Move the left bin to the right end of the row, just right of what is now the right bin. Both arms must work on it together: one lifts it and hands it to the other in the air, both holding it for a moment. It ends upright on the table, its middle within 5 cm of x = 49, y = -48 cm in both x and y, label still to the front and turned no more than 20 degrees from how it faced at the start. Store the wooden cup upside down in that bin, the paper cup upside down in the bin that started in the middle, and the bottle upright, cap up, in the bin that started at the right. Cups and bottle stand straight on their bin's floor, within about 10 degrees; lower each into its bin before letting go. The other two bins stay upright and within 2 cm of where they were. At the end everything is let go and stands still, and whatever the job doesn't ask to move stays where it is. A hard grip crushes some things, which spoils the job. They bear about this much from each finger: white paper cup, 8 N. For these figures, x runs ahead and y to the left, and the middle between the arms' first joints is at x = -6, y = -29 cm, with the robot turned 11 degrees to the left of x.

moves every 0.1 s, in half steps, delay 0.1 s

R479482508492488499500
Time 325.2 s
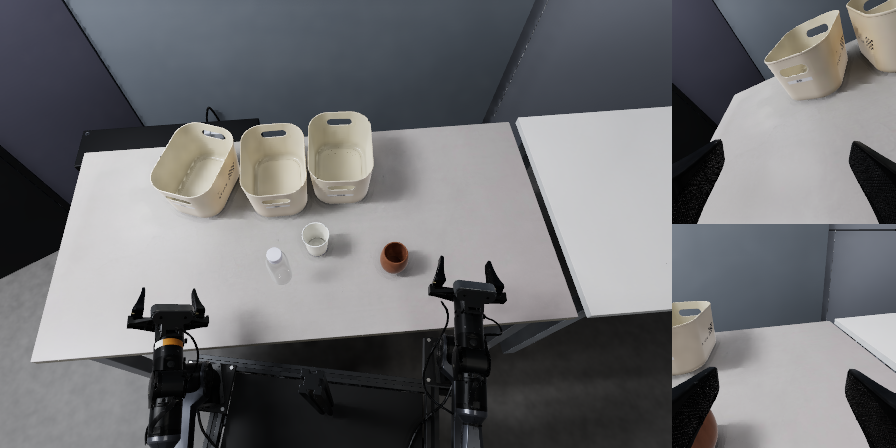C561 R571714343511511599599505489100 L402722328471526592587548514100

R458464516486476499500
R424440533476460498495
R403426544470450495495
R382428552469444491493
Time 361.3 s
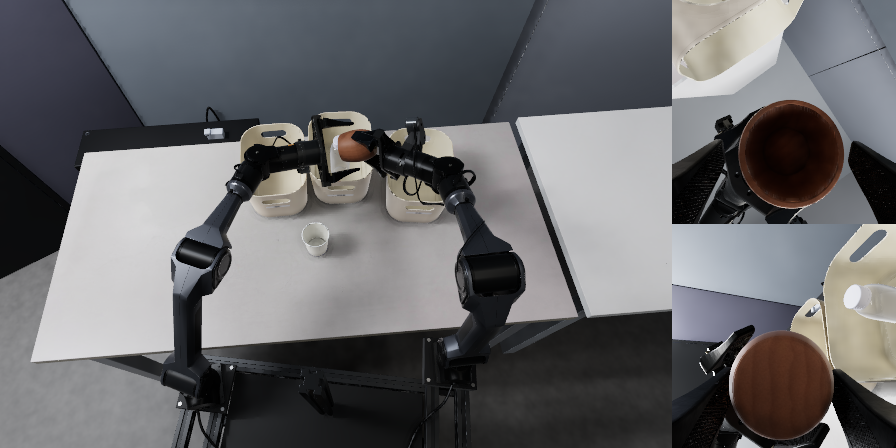C561 R513691407424527559532595499075 L508693407595515526487442581099

hold
hold
hold
hold
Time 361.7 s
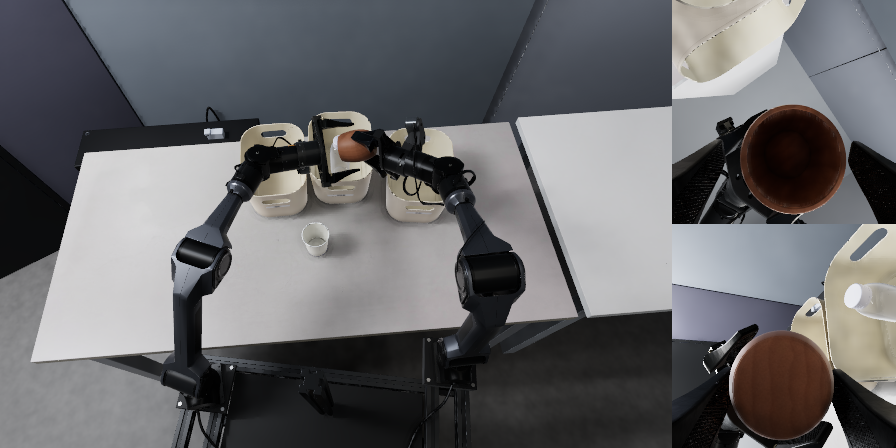C561 R513691407424527559532595499075 L508694407595516526488442581099

hold
R514506505507496489490 L472500497
R525512509514492477490 L442502492
R543522516526484460490 L397496488508498503500
R556534520533478447490 L362486488518496504500
R564540523538472438490 L356476492541492512500
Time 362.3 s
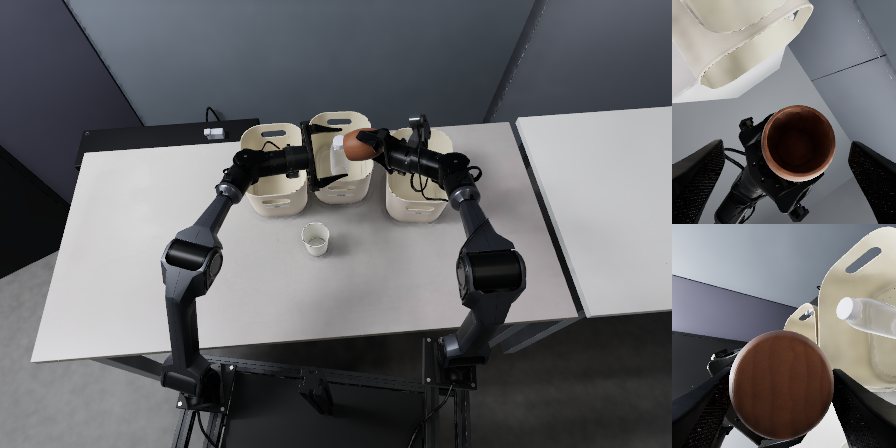C561 R519692409425532558545588511075 L495697405595518527489441580099

R568544523539470434490 L366472495560490518500
R570544523537468431490 L380470498572490527500
R572544523535468431490 L390470499575490532500
R574544526533468429490 L392472499573490535495
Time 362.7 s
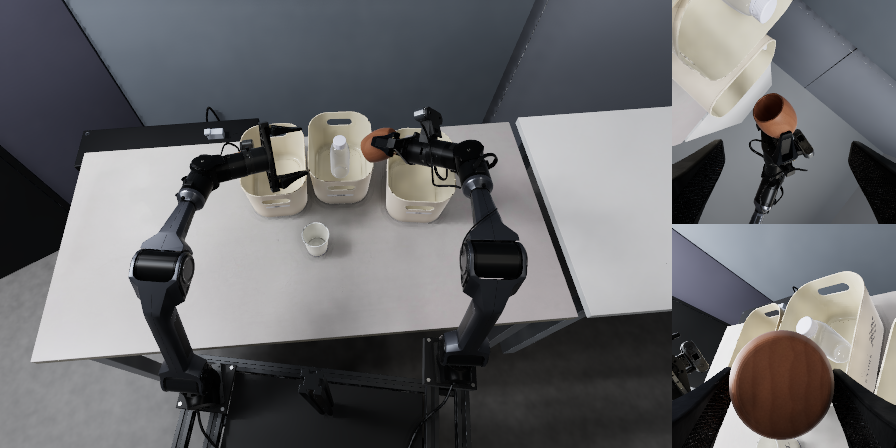C561 R530698414429546553568563537075 L473694406590519540494416554099

R576546526531468429490 L391476501572488539495
R580546526529468429490 L395480502568490541490
R580546526527466428490 L399482502564490543493
R576564528519462428490 L420486500551492537490
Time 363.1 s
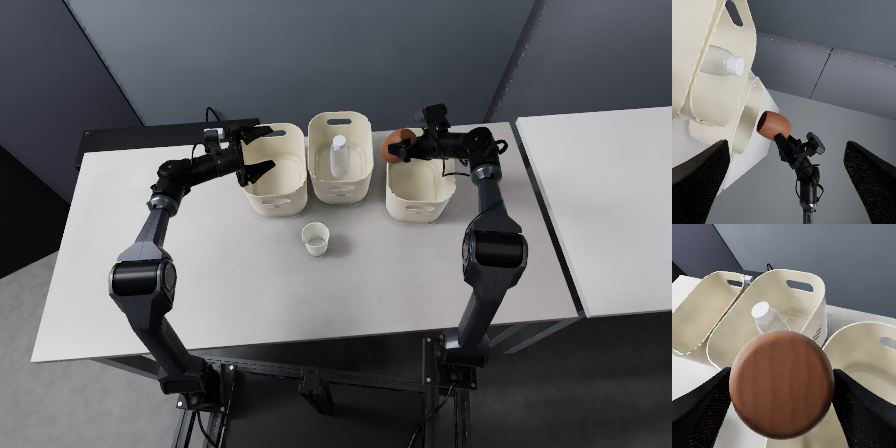C561 R542704418440562550576527559075 L455691407582520553512403519088

R570582527513460429490 L440488500537494530493
R548618519502458440490 L468492499522496518500
R529644513493458451490 L484494498511498509500
R511650509489464465490 L494496497506498505500
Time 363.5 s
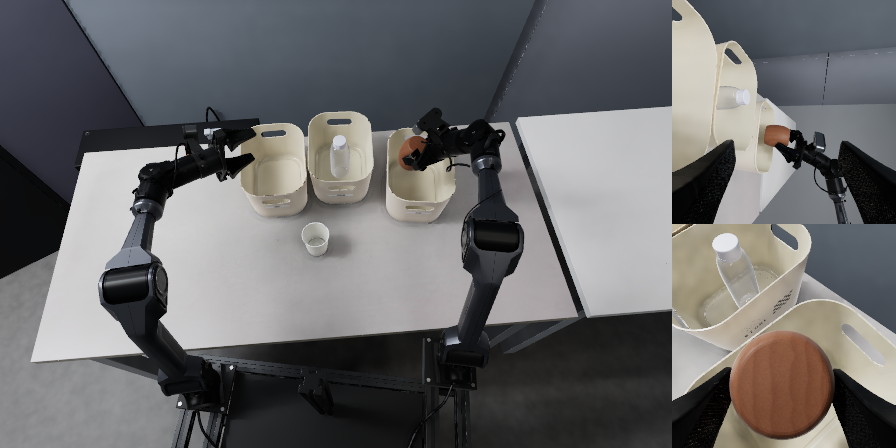C561 R551721421452579539565502576075 L448690407579521558524403504082

R501642506489470473490 L494494497
R497616506494478481490 L494494497
R499594508499486486490 L494492499
R499566508503492490490 L496494500
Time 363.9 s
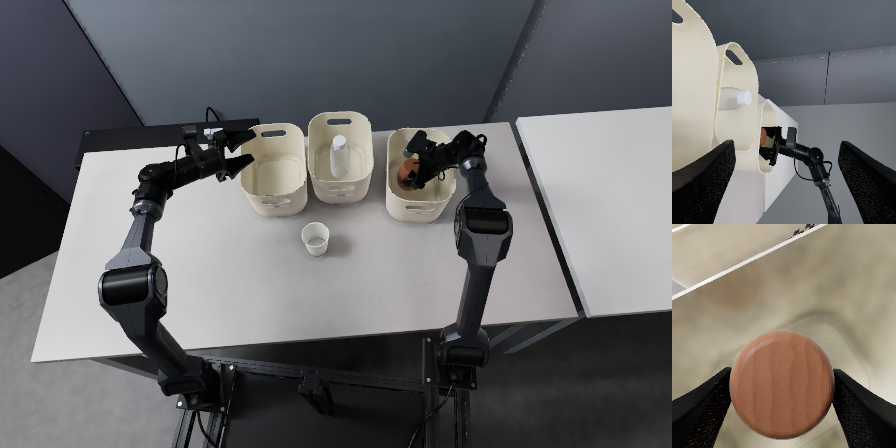C561 R550742420455586526554503584075 L448689407579522558524403503082

R501548506505496492490 L498496500
R499536506505498494490
R497530506
R495520506
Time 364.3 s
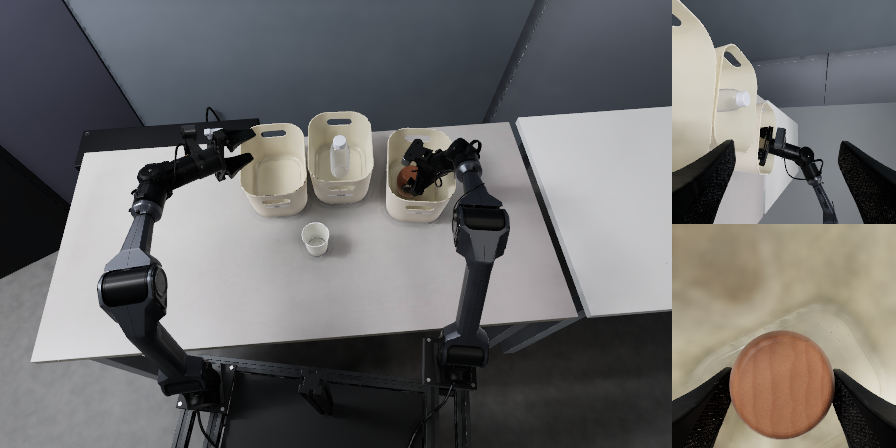C561 R551749421457586526553501585075 L448689407578521558525403503082

R496514504
R496510502502500498519
R496508502502500498519
R496506502502500498512
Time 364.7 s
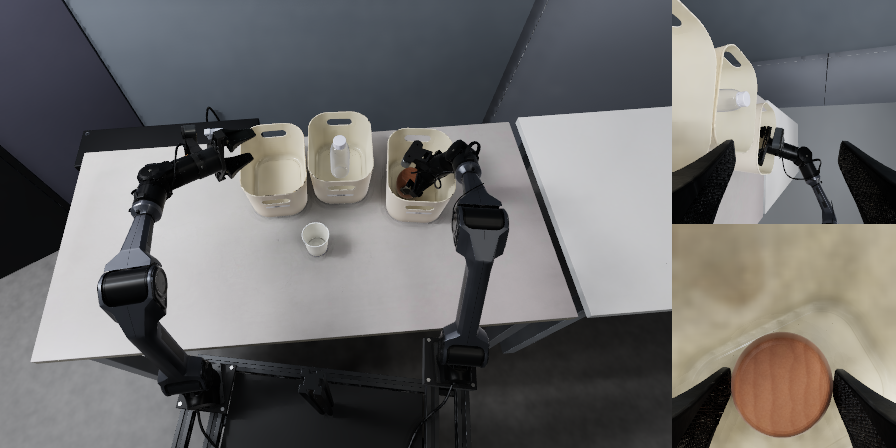C561 R551750421457586527553500585091 L448689407578521558525403503082

R498506502
R498506502
R498504500
hold
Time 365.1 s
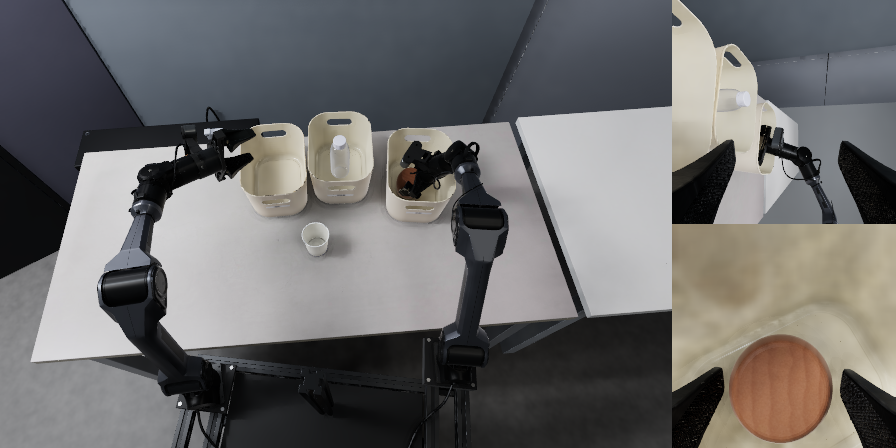C561 R550750421458586527553499585092 L448689407578522558525403503082

hold
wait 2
R500472500
R498442500502502502500
R502402496503508506500
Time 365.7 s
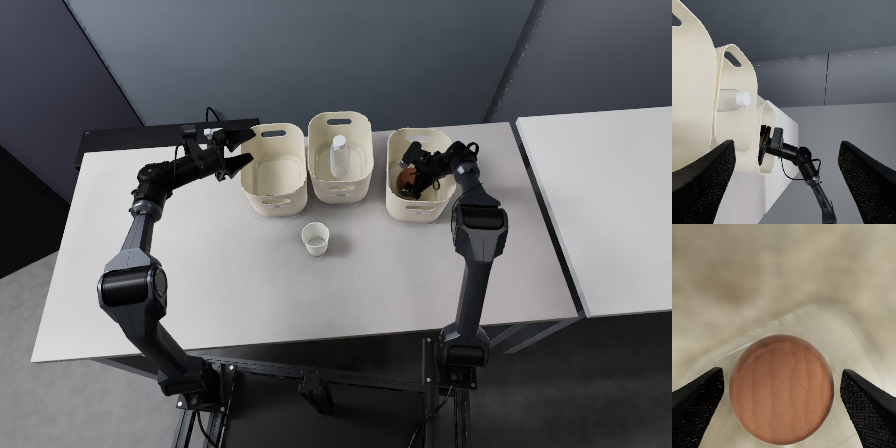C561 R550749421458586528554499584092 L448689407578522558525403503082

R507368495507512509500
R516348483511522515500
R523340474514530520500
R483378448505530515500
